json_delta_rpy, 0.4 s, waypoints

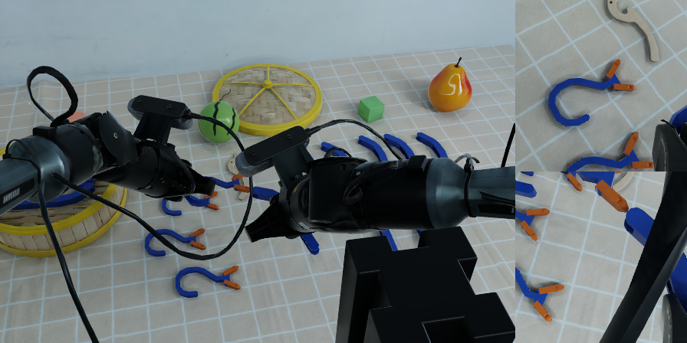R 321 -37 129, 61 3 -79, 27 -95 17, 11. L 403 95 117, 46 -40 -80, -54 -84 11, 7. Camera -111 76 647, 70 -11 -71, -16 -99 0

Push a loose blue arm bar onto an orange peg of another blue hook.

{"right": {"rotation": {"roll": 0.1, "pitch": 0.2, "yaw": -0.3}, "grip": 0.00}, "left": {"position": {"x": -4.6, "y": -3.3, "z": 0.0}, "rotation": {"roll": 0.5, "pitch": 0.5, "yaw": -0.5}, "grip": 0.00}}
